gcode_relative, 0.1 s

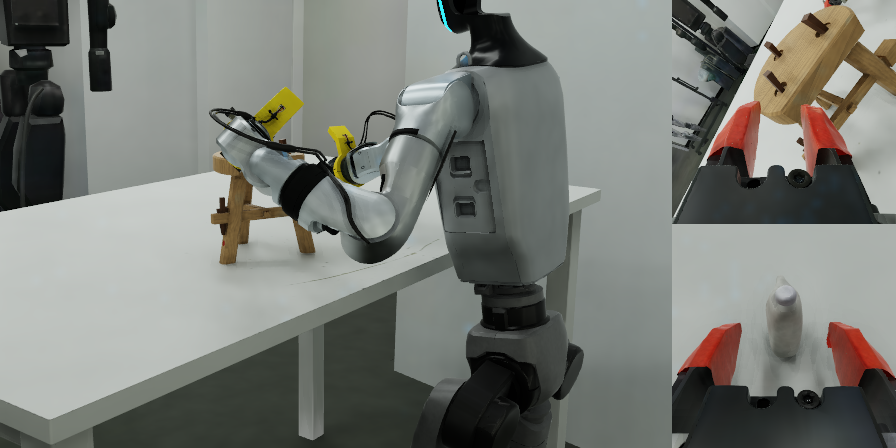R 426 -201 43, 84 -33 -43, -36 -93 1, 58. L 266 182 176, 64 -75 -18, -62 -37 -69, 26. Camera -548 1095 352, 57 -79 -23, -81 -59 1

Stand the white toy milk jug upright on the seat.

T1 G91 G1 X2.9 Y-1.3 Z-1.0 A0.0 B0.0 C0.0 S59.1
T2 G91 G1 X0.0 Y0.0 Z0.0 A0.0 B0.0 C0.0 S24.9
